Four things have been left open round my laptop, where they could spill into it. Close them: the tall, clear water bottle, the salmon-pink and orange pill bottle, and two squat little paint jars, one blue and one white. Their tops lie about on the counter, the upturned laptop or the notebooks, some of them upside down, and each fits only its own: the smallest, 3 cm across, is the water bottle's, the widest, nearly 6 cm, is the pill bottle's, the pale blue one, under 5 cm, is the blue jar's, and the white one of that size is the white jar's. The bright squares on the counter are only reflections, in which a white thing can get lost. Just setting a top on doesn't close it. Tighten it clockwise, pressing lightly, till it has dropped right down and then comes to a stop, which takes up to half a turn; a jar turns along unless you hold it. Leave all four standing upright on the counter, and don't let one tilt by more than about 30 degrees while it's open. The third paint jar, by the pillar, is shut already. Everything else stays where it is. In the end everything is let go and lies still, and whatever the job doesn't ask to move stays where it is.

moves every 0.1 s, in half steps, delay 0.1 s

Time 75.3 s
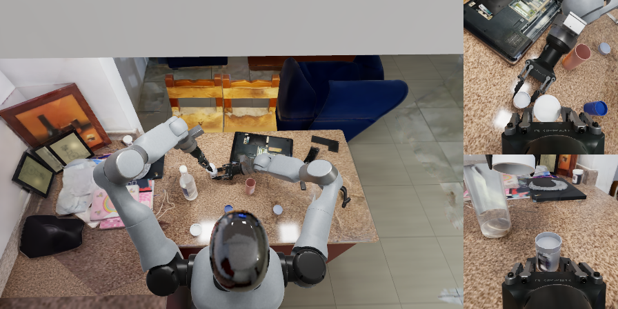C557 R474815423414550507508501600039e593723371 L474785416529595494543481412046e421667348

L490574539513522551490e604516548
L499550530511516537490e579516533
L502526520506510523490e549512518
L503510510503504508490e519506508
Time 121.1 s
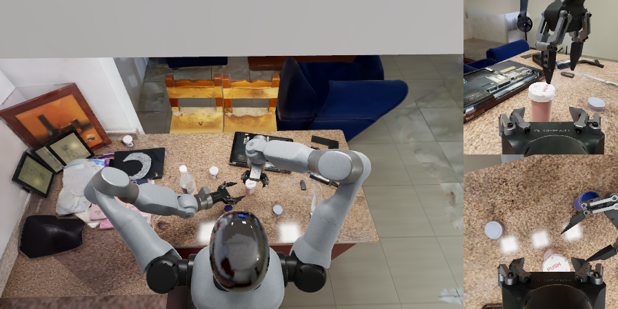C557 R527786392499600499402500522081e583659346 L510793390583535543548493413078e390696344

L436458388491508467500e428504411
L463464418496506476500e453508438
L485486465497502490500e480504472
L497496494
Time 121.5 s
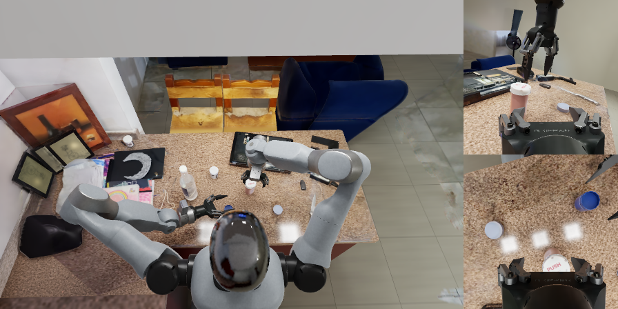C557 R527786392500600499402500522081e583659346 L501787373590522538542482411078e379696332

hold
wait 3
L483532490507512515500e508488505
L442594471518538542500e523464514
L418612473520542550500e527458516
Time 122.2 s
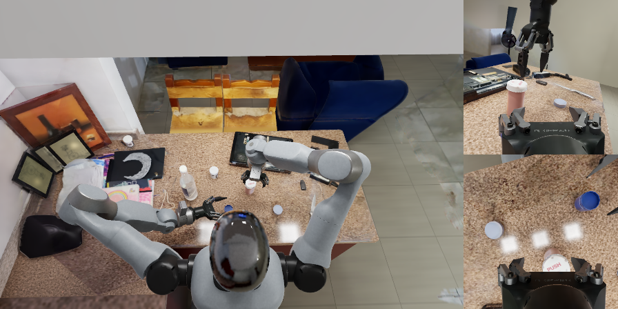C557 R527786392500600499402500522081e583659346 L497794369591531527531492405078e380695332

L442564499511518529500e515476507
L484516505503504508500
hold
hold
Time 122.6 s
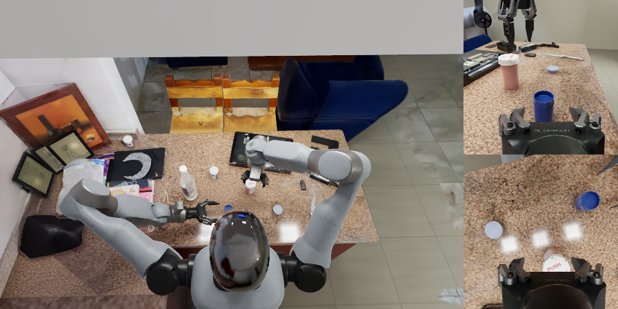C557 R527786392500600499402500522081e583659346 L490802368589541521524499403078e383692334

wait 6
L508516505e505514516
L533550515e517546552
L555576519e529576575
L553564513e525570558
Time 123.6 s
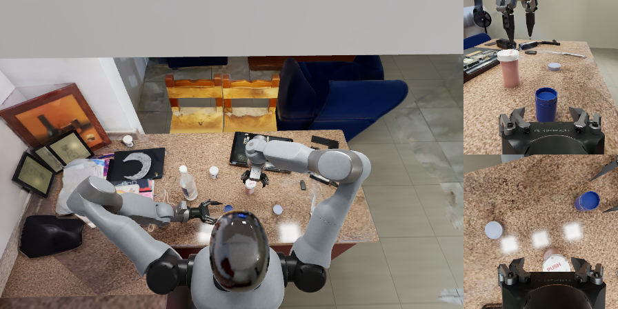C557 R527786392500600499402500522081e583659346 L496811371588541521524500403078e385696340

L526530504e512536525
L506506503
hold
hold
